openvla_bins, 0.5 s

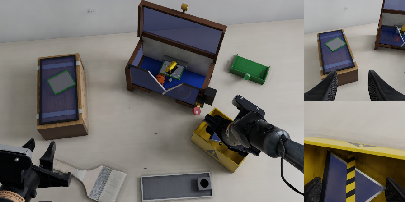R 205 101 954, -3 19 98, 82 57 -9, 75. L -225 94 699, 13 -58 80, 99 15 -5, 38. Camera 950, 0 -45 -89

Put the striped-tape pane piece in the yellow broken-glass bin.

128 129 128 128 128 129 174 128 128 128 128 128 128 97
